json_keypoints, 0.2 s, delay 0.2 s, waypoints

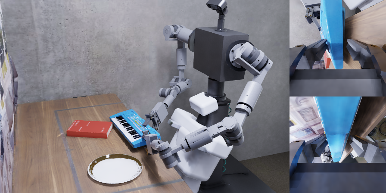R 423 65 50, 74 58 -34, -40 -2 -92, 57. L 485 204 49, -11 -91 -41, -6 42 -91, 50. Camera 1032 1670 878, -33 -88 -34, -94 35 0
{"right": {"points": [334.2, -4.1, 91.0, 438.7, 66.1, 85.3, 407.8, 64.2, 14.9]}, "left": {"points": [497.7, 312.6, 98.4, 482.7, 218.5, 17.6, 487.0, 189.2, 81.3]}}

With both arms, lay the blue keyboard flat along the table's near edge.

{"right": {"points": [356.7, -4.9, 84.9, 458.9, 65.9, 75.1, 432.9, 62.9, 13.3]}, "left": {"points": [520.1, 310.7, 92.7, 505.4, 214.5, 16.3, 508.0, 189.5, 71.0]}}
